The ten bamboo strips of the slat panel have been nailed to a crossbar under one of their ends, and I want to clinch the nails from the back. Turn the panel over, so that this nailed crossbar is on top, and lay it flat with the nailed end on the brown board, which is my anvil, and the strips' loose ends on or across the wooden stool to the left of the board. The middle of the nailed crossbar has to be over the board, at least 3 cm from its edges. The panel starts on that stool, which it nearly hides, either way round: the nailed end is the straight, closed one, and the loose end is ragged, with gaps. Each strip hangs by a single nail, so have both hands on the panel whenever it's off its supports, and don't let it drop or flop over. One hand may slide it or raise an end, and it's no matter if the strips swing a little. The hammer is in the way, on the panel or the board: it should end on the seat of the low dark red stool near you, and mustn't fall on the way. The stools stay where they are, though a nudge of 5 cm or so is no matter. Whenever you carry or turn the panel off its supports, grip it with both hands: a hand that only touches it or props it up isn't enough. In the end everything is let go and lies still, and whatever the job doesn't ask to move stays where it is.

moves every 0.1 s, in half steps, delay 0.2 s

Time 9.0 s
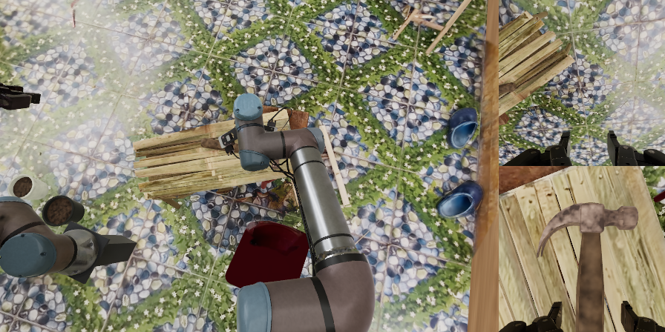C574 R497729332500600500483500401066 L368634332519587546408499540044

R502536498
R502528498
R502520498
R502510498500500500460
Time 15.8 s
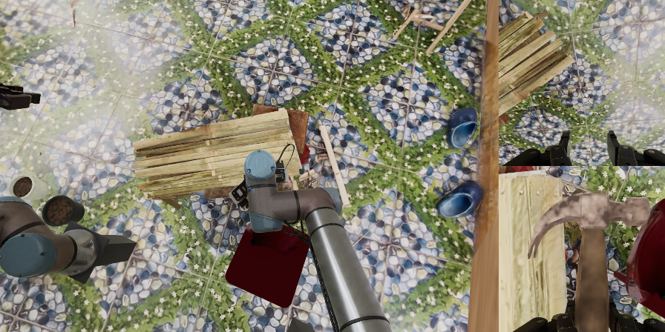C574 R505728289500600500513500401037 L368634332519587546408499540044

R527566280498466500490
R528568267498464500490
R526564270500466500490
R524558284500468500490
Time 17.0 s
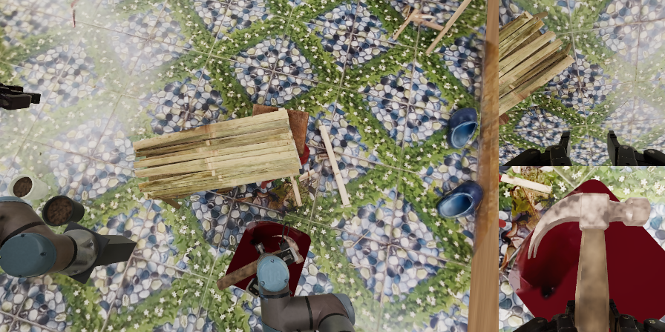C574 R512745229500600501544501410037 L368634332519587546408499540044

R501504494
R500502496
hold
hold
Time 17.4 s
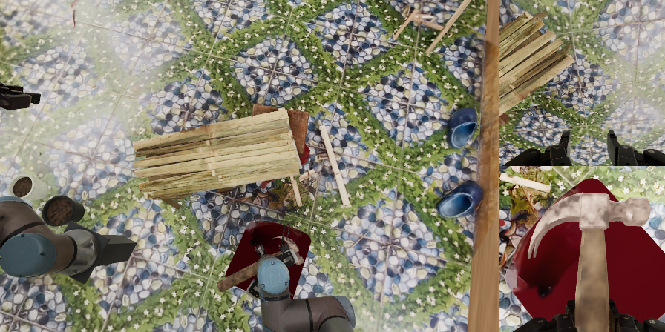C574 R512745228500600501544501410037 L368634332519587546408499540044

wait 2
R500512500
R500524500
R500536500
R500544500
R500548500
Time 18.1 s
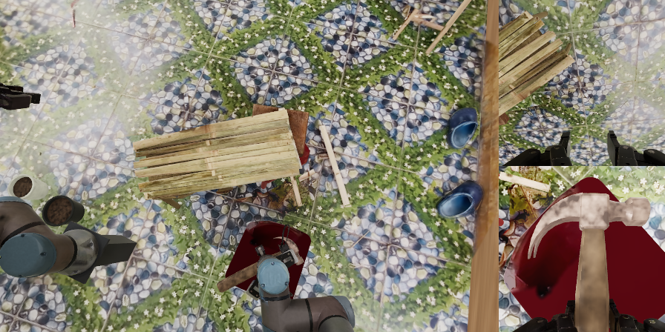C574 R512746228500600500544501410037 L368634332519587546408499540044

R500548500
R500548500
R500548500
R500548500
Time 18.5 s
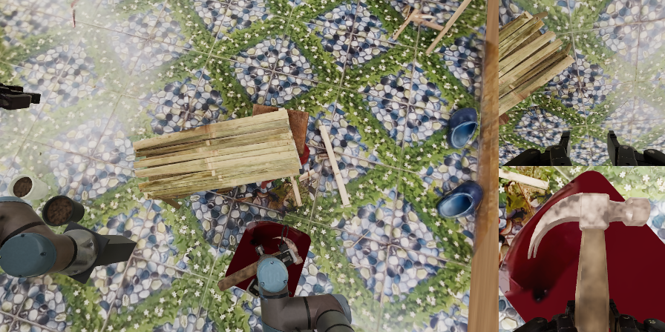C574 R512752228500600500544500410037 L368634332519587546408499540044

R500550500
R500550498
R500550498
R500550498
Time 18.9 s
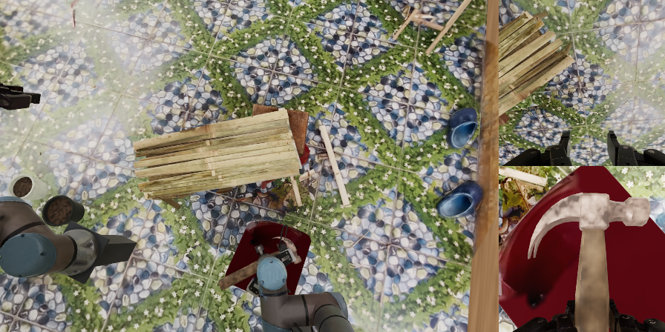C574 R512758228500600500544500410037 L368634332519587546408499540044

R500548500
R500542500
R500534500
R500526500
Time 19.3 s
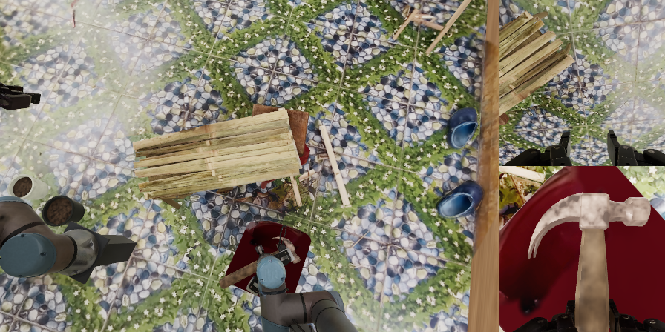C574 R512763228500600500544500410037 L368634332519587546408499540044

R500520500
R500514500500500500526
R500510500500500500526
R500506500500500500526
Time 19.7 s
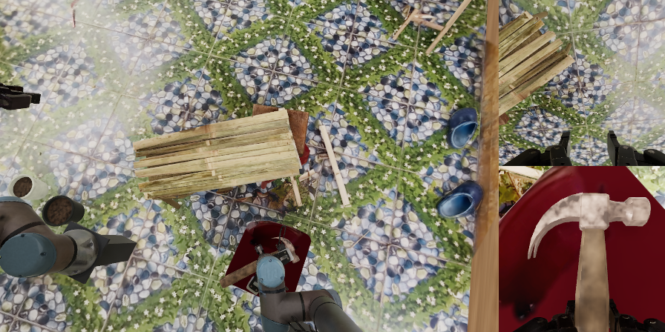C574 R512767228500600500544500410037 L368634332519587546408499540044

R500502500500500500526
R500502502500500500526
R500500500500500500511
hold
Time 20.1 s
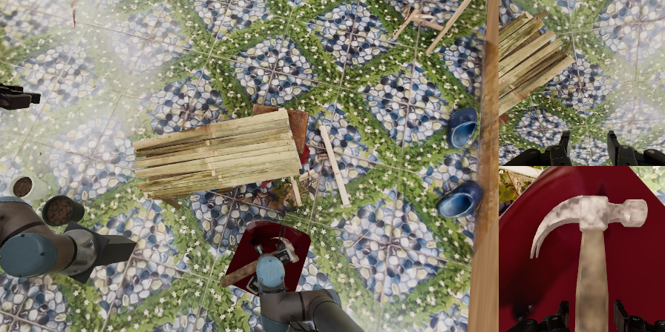C574 R512768228500600500544500410057 L368634332519587546408499540044

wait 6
R500452500
R500402500
R500358500500500500481
R500330500498500500481
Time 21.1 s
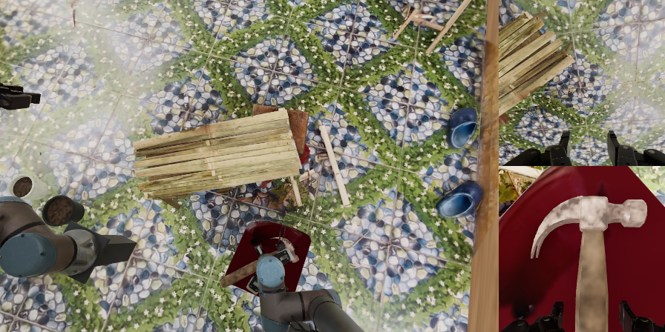C574 R512766228500600500544500410063 L368634332519587546408499540044

R500316498500500500481
R500356498
R500354496500500500490
R500350496
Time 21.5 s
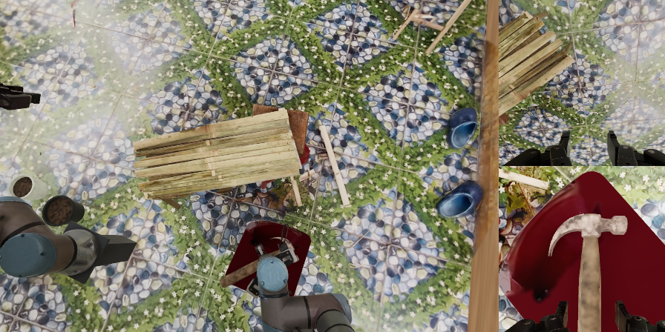C574 R512751228500600500544500410054 L368634332519587546408499540044

R500334498
R500320498
R500358496
R500354496
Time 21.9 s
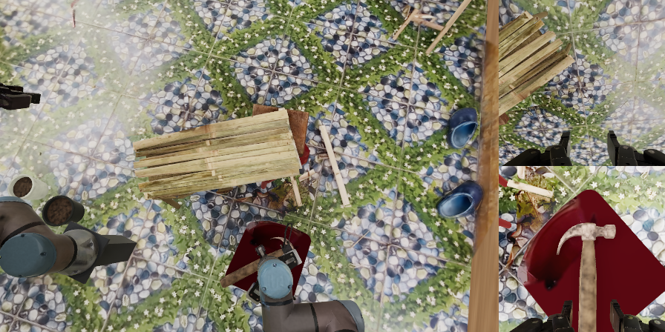C574 R512730228500600500544500410044 L368634332519587546408499540044

R500396496
R500428498
R500458498
R500478498
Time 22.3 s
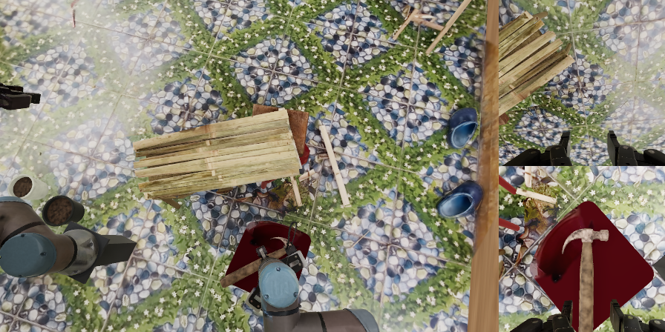C574 R512713228500600500544500410044 L368634332519587546408499540044

R500490498
R500494500
hold
hold
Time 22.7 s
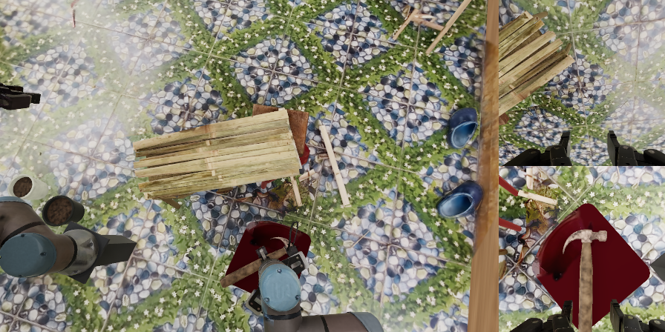C574 R512709228500600500544500410044 L368634332519587546408499540044

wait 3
R498504502498502500500
R497504506491506505500
R492506517481512510500
R487508528468522518500
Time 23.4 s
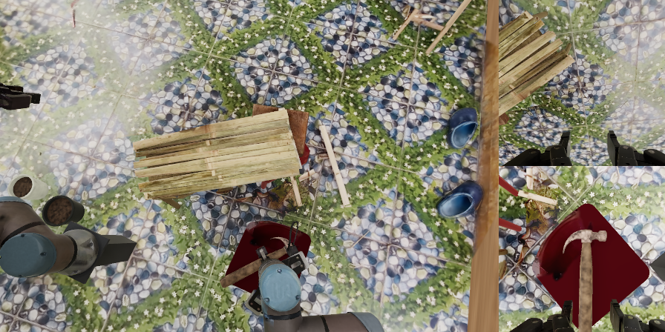C574 R512709228500600500544500410044 L368634332519587546408499540044

R485508542455532527500
R482508558444544535500
R482506576432556542500
R485502598425568549500
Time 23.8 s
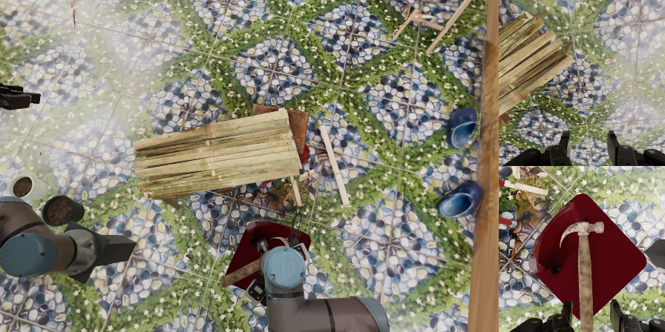C574 R511710231493599489538492408044 L368634332519587546408499540044

R491498620416578554500
R504494644410588557500
R521492669406596559500
R542494691402602561500
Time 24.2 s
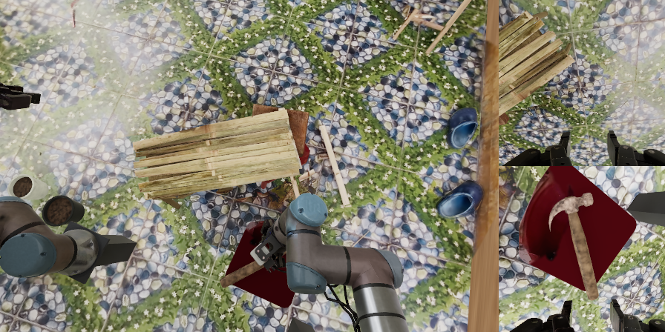C574 R508710241468588465517469406044 L368634332519587546408499540044

R566500712402606561500
R594510725402608561500
R621522734402608559500
R603522680427582545500
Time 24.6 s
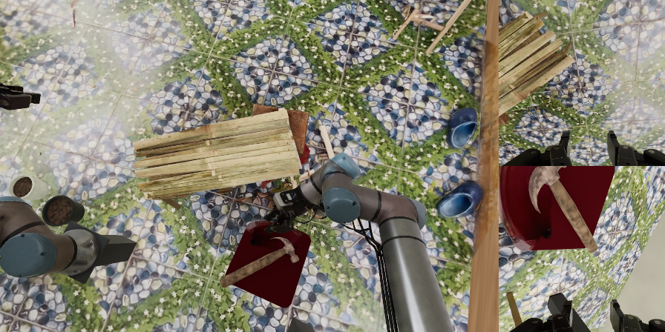C574 R512709263432559456493435424044 L368634332519587546408499540044

R621534676428580542500
R634546668432576540500
R650560666430578540500
R657568657432576538500
